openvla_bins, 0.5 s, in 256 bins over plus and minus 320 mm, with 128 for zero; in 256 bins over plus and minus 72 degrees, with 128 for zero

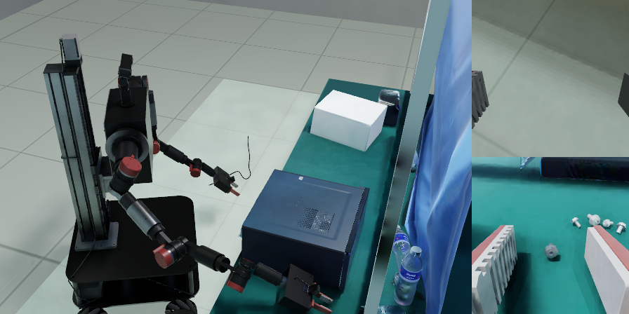R 291 474 1653, 88 48 8, -22 55 -81, 37. L 3 184 2912, 72 53 45, 11 55 -83, 70. Base. Camera 1342, 0 -83 -56

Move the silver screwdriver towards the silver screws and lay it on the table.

129 77 90 118 142 119 137 128 128 128 128 128 128 255 128 128 128
